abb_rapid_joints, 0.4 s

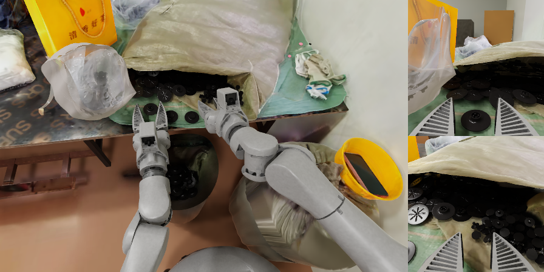R joints -15 0 -40 -65 37 -32 -29, 770 46 40, 82 16 -54, 19 -98 -1, 44. L joints 38 16 24 -69 -24 -6 20, 758 238 38, 98 9 -17, 9 -100 0, 63. Camera 340 158 601, 47 -14 -87, -10 -99 10
T_ROB_R: MoveAbsJ [-14.7,-0.3,-40.3,-64.7,37.4,-32.0,-28.7], vmax, fine, tool0;
T_ROB_R: g_MoveTo 43.8;
T_ROB_L: MoveAbsJ [38.0,16.3,23.7,-69.3,-24.1,-5.7,20.5], vmax, fine, tool0;
T_ROB_L: g_MoveTo 63.1;

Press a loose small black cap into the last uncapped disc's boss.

T_ROB_R: MoveAbsJ [-14.3,0.4,-40.2,-63.9,37.4,-32.2,-29.3], vmax, fine, tool0;
T_ROB_R: g_MoveTo 24.1;
T_ROB_L: MoveAbsJ [36.9,15.7,24.0,-65.7,-23.9,-8.2,19.2], vmax, fine, tool0;
T_ROB_L: g_MoveTo 63.8;
